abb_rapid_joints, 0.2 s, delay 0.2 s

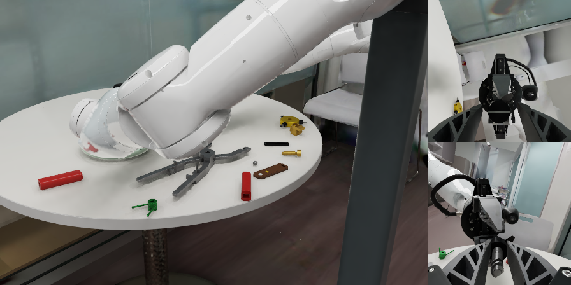R joints -50 -46 29 -75 49 -28 52, 454 -15 188, 14 99 -1, 97 -13 22, 21. L joints 48 -52 -25 -67 -107 43 -50, 453 6 184, 11 -99 7, -21 5 98, 36. Camera -180 770 465, 53 -75 -39, -82 -58 0
T_ROB_R: MoveAbsJ [-49.7,-46.1,28.5,-74.6,48.6,-27.5,51.7], vmax, fine, tool0;
T_ROB_R: g_MoveTo 20.7;
T_ROB_L: MoveAbsJ [48.5,-51.7,-25.1,-66.7,-107.0,43.0,-49.7], vmax, fine, tool0;
T_ROB_L: g_MoveTo 36.2;

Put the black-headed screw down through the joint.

T_ROB_R: g_MoveTo 0.0;
T_ROB_L: MoveAbsJ [48.2,-52.3,-24.8,-66.9,-107.7,42.6,-48.4], vmax, fine, tool0;
T_ROB_L: g_MoveTo 37.0;
